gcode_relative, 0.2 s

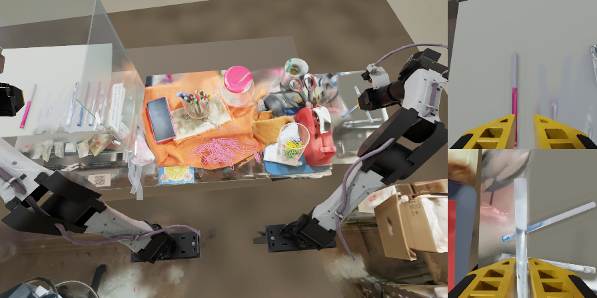R 406 -475 118, 34 9 -94, 19 -98 -2, 8. L 350 508 340, 65 15 -75, -1 -98 -20, 13. Camera -9 23 798, 38 -2 -93, -7 -100 -1

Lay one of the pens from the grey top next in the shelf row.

T1 G91 G1 X-2.8 Y19.5 Z17.6 A3.4 B-1.6 C-2.7 S0.0
T2 G91 G1 X-15.1 Y-15.3 Z3.5 A-1.3 B0.1 C0.1 S12.6
